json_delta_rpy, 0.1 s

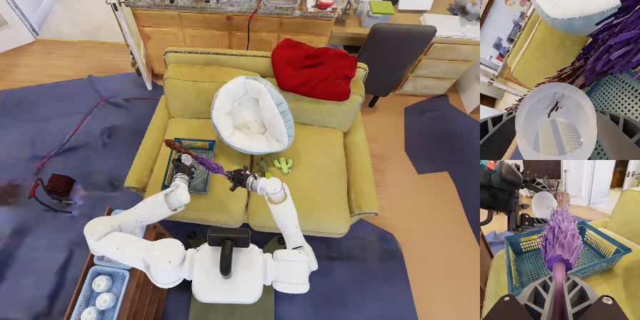R 472 67 209, 42 83 -37, 89 -45 0, 5. L 550 288 215, 91 8 -40, -29 -57 -77, 64. Camera -109 -45 1403, 49 3 -87, 6 -100 0

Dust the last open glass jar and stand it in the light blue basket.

{"right": {"position": {"x": -11.2, "y": -24.3, "z": 0.0}, "grip": 0.00}, "left": {"position": {"x": 0.2, "y": 0.3, "z": 0.4}, "rotation": {"roll": 1.4, "pitch": -0.9, "yaw": 0.0}, "grip": 0.27}}
